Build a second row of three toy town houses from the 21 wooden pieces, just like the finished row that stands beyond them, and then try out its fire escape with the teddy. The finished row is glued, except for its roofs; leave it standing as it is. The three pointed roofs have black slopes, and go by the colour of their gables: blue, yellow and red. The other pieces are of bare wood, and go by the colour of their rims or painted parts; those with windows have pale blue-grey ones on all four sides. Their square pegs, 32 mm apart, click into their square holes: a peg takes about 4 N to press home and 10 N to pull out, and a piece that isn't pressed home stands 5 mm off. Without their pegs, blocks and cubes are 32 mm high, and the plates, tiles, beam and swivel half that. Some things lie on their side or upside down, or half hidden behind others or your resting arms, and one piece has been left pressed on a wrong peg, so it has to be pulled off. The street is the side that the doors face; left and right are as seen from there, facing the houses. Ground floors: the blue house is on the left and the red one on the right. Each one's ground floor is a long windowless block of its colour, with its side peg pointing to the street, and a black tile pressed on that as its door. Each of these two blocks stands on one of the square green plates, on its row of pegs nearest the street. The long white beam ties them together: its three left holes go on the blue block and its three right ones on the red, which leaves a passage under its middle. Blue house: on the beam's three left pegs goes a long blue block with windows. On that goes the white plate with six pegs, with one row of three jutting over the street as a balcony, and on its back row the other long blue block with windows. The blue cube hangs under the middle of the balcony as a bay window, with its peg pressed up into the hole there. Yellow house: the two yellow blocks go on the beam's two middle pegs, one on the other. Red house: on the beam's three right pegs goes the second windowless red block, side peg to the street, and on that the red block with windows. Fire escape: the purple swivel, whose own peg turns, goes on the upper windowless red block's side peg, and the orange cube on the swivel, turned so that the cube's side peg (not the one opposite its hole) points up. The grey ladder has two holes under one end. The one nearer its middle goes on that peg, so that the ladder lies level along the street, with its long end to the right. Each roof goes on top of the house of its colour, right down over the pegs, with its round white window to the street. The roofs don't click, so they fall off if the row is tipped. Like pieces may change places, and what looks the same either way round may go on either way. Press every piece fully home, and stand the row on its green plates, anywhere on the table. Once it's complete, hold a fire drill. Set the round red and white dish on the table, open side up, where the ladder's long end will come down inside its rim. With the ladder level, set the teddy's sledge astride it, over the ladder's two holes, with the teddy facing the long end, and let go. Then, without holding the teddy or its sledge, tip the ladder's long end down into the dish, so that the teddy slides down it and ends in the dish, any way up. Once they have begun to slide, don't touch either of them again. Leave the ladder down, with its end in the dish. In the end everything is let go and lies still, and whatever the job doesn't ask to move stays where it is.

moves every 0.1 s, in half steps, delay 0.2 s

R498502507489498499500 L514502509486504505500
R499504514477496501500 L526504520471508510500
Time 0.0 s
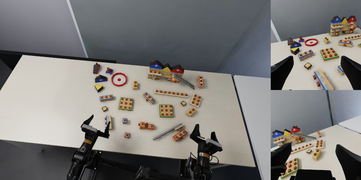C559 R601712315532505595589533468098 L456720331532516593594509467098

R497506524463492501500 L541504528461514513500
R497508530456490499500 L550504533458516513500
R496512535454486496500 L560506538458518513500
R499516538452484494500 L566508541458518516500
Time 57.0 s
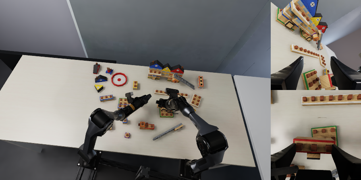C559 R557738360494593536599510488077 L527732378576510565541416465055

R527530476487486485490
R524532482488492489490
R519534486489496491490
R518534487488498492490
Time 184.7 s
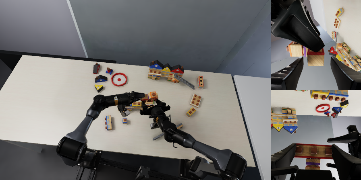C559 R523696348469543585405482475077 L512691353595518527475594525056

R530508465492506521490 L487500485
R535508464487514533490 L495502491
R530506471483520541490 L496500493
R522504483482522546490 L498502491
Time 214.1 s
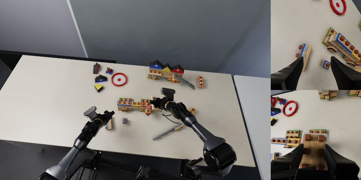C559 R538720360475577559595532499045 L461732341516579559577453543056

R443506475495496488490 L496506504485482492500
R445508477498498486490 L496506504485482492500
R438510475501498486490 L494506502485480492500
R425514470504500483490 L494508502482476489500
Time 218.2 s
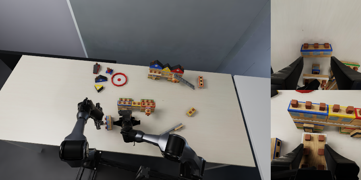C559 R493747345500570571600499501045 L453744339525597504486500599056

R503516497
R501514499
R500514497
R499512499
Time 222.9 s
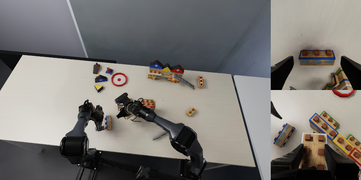C559 R490730352473589537577497563045 L453751339525597504484500599097

R486474515498454513490
R486478515499454514490
R486478515503454516490
R485478513505454517490
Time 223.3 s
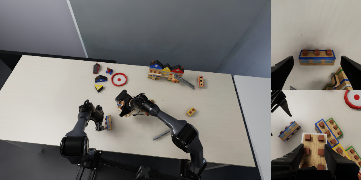C559 R489728355462588528561501579045 L453751339525597504484500599097

R486478515507456520490
R485480516509456522490
R485482516510456523490
R485484516511458525490
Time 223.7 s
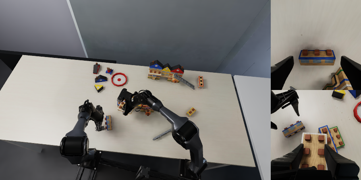C559 R488727357448584517536504593045 L453751339525597504484500599097

R485488519514460528490
R484492522515462529490
R488492516511472522490
R491498511506484513490
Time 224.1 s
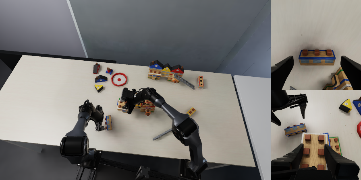C559 R486727360435576509514501599045 L453751339525597504484500599097

R494500505501492507490
R493500507499496508490
R493498507499496508490
R494498508499496508490
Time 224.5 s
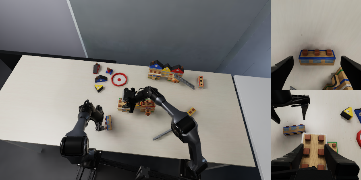C559 R486730362432573506507498600045 L453751339525597504484500599097

R494500508499496508490
R495494507498498507490
R494490505500500506490
R496490504
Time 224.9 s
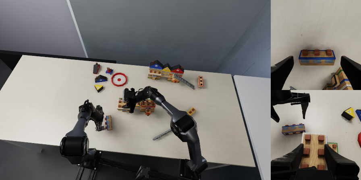C559 R485732362430572505505498600045 L453751339525597504484500599097

R496490504
R497490503
R497490503
R497490503
R497490503
R497490503
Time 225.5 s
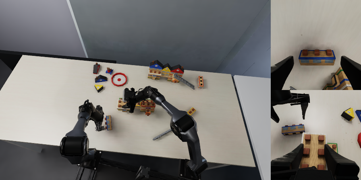C559 R485732363430571505505498600045 L453751339525597504484500599097

R499492501
R497496500
hold
hold
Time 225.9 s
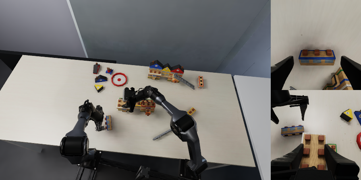C559 R485731363429570505505498600045 L453751339525597504484500599097

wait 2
R500500503500500497490
R500504506500500494490
R500510506
R503518503
R503518500
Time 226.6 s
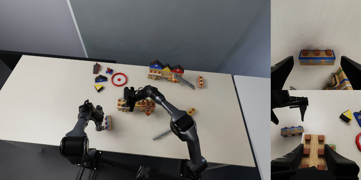C559 R484730364429571505505498600045 L453751339525597504484500599097

R501512499
R501510499
R501508499
R503508497
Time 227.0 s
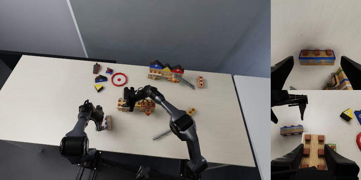C559 R484731364430571505505498600045 L453751339525597504484500599097

R500508497
R500508497
R500506497
R500506497
R500504497
R501504499
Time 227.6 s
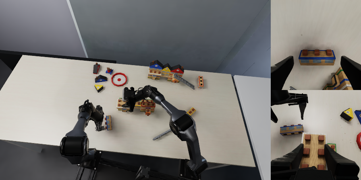C559 R485732364430572505505498600045 L453751339525597504484500599097

hold
hold
hold
hold
hold
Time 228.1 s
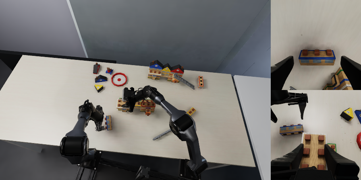C559 R484732364431572505505498600045 L453751339525597504484500599097

hold
R500500503
R500500506
R500498506
R501498507
R501498507
R500496506
R500496506
R500496506
R500496506
R500496506
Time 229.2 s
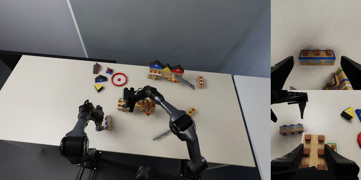C559 R484733364431572505505498600045 L453751339525597504484500599097

R500494506
R500494506
R501496504
hold
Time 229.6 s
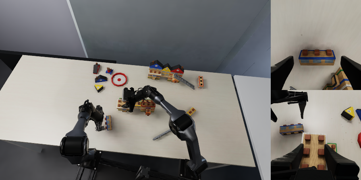C559 R484733364431572504504499600045 L453751339525597504484500599097

hold
R500502503
R500508503
R515568487489498491490
R529626472479494479490
R544670453469492468490
R559710434460488458490
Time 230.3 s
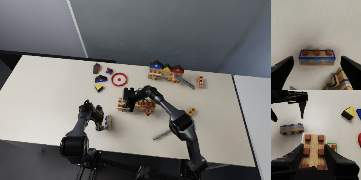C559 R485733364431572504504499600045 L453751339525597504484500599097

R577746415452484449490
R594772392443482441490
R593762394446482441490
R591754395448482444490
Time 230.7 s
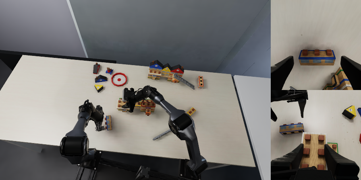C559 R485735364431572503504500600045 L453751339525597504484500599097

R590752396448482444490
R590752396448482444490
R570706419462486457490
R549658443474490467490
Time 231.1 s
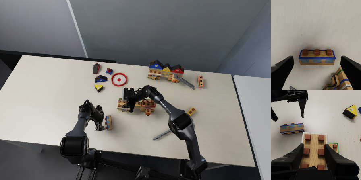C559 R485735364431572502504501600045 L453751339525597504484500599097

R533614462483494478490
R517568480492498488490
R506524495503500497490
R494482505510502505490
R497490505508502503490
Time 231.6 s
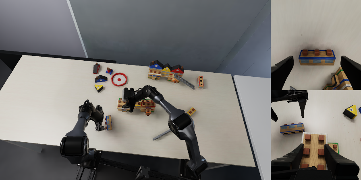C559 R485735364431572502504501600045 L453751339525597504484500599097

hold
hold
hold
hold
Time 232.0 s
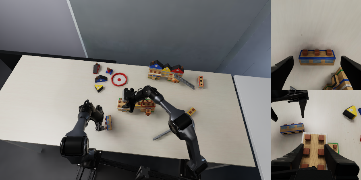C559 R485735364431572502504501600045 L453751339525597504484500599097

hold
hold
hold
hold
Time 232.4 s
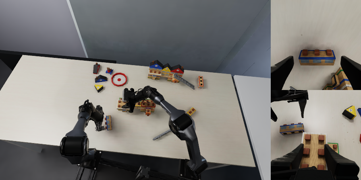C559 R485735364431572503504500600045 L453751339525597504484500599097

hold
R500500503503500500525
R500500503503500500525
R504488499499500499517
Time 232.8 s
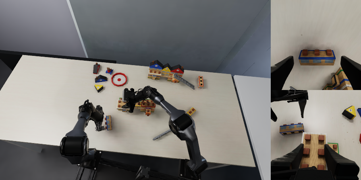C559 R485735364430572504505499600049 L453751339525597504484500599097

R511478488493500498500
R516462485492498499500
R518446484493498501500
R539444481494502500500
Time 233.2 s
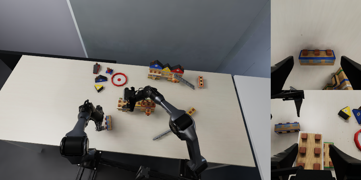C559 R486734366431572508506494600069 L453751339525597504484500599097

R559446480496506498500
R569454479495508497500
R578470479493510495500
R582484475492510494500
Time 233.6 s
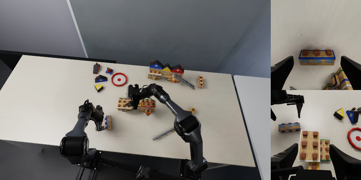C559 R494724367431571512509492599069 L453751339525597504484500599097

R585492475492510494500
R586496477492512494500
R586498477492512494500
R586500480495512494500
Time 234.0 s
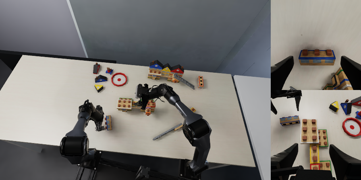C559 R506721365434573516516493598069 L453751339525597504484500599097

R586502480495512494500
R586504483495514494500
R587504484495516494500
R586506485496518496500
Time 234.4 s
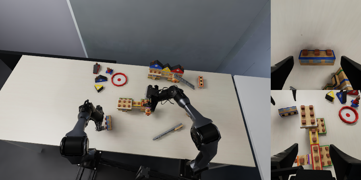C559 R523721363438576521524493597069 L453751339525597504484500599097

R586508485496518496500
R585508484496516496500
R585510484495518497500
R585512484495518497500
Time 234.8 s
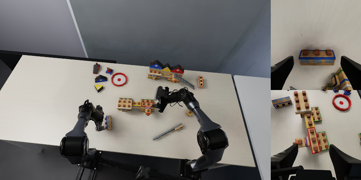C559 R537722363442577527533491594069 L453751339525597504484500599097

R583512485495518497500
R582514487495520497500
R583514485495520497500
R583516485495520497500
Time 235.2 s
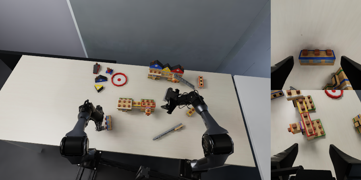C559 R551724362448579533543491590069 L453751339525597504484500599097

R583516485495520497500
R582518487493520498500
R580518488493520498500
R579522486492520499500
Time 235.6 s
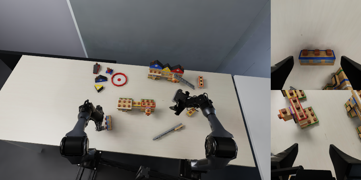C559 R568726361455580539554489583069 L453751339525597504484500599097

R579522486492520499500
R579524486492520499500
R579528486490520501500
R577534488490520501500
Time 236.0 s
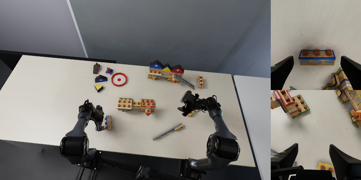C559 R583729360462582543564489576069 L453751339525597504484500599097

R576540489489520502500
R566544490487516503500
R554544492486512505500
R542540493487510506500
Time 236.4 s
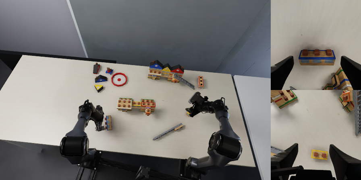C559 R597733360469583546572489569069 L453751339525597504484500599097

R533532495488508505500
R526524499491506505500
R514516498494504505500
R507516499493502507500
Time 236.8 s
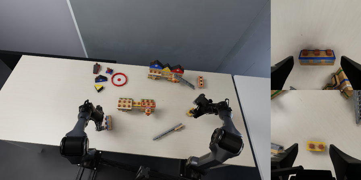C559 R604738359470585543575493565069 L453751339525597504484500599097

R500518500493502507500
R499520501491502508500
R499520501491500508500
R499520501493500507500
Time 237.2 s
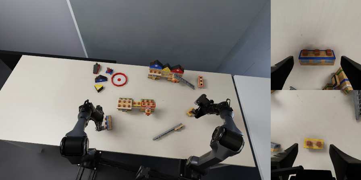C559 R606741359471586542576494564069 L453751339525597504484500599097

R499520501493500507500
R496514498493500507500
R494508500494500505500
R493504498494500505500
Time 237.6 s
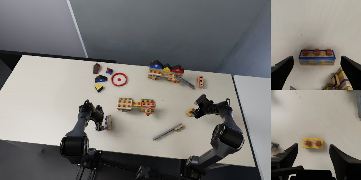C559 R607744360470586541576496565069 L453751339525597504484500599097

R493504498494500505500
R492504497495502507500
R490504498495502507500
R492504497497502505500
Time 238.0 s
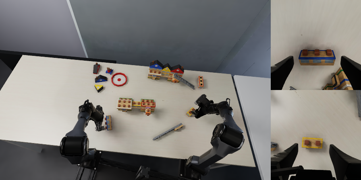C559 R608744360470587540576496565069 L453751339525597504484500599097

R493502498
R493500498
R493500498
R494498500
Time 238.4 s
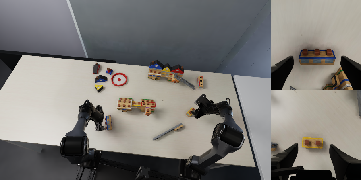C559 R607745360470587540577498564069 L453751339525597504484500599097

R496498501
hold
hold
hold
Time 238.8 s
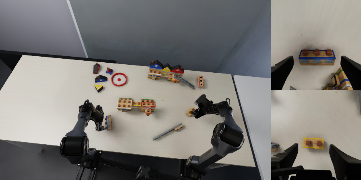C559 R607744360469586539577499564069 L453751339525597504484500599097

R496518504
R494532505
R496534504
R496534504
R498532504
R498530504
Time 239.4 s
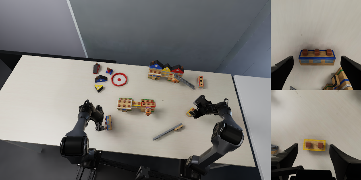C559 R606748360467586539577501564069 L453751339525597504484500599097

R500526503
R499522501
R500522500
R500524500
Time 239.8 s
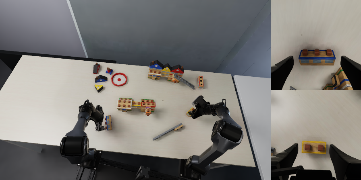C559 R605752361467586539577500564069 L453751339525597504484500599097

R500524500
R500518500
R500512497
R502508496
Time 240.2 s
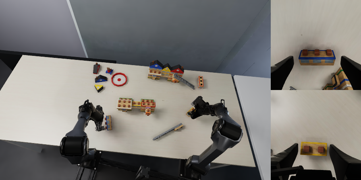C559 R605754362467586539577500563069 L453751339525597504484500599097

R502508496
R502508496
R502508496
R502506496
